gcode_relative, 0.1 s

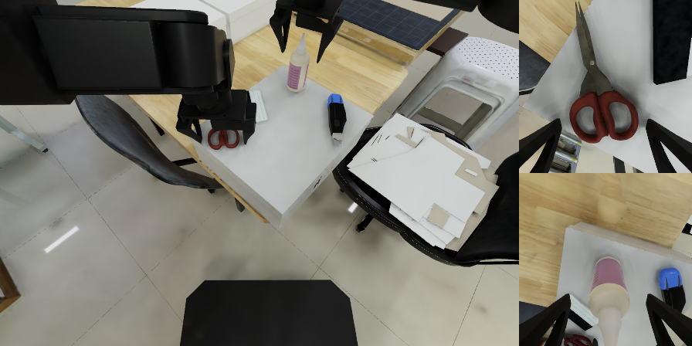R 671 -59 188, 0 1 -100, -44 -90 -1, 75. L 504 100 117, -1 0 -100, -4 -100 0, 86. Base. Camera 218 26 474, 50 0 -87, 0 -100 -1

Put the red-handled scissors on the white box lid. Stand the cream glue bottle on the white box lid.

T1 G91 G1 X-1.3 Y1.5 Z-3.4 A-0.1 B0.2 C0.2 S75.6
T2 G91 G1 X0.2 Y1.3 Z-0.2 A0.0 B0.0 C0.0 S87.5
